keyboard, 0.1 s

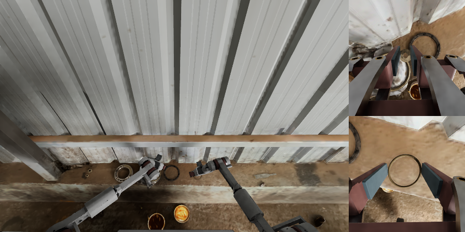R 137 994 472, -8 94 33, 97 0 25, 59. L -90 934 495, 15 90 42, 91 3 -41, 18. Base. Camera 1039, -1 71 70, 100 1 0

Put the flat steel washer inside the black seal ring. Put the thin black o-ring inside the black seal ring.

R> a1 x4 L> d1 f4 x5
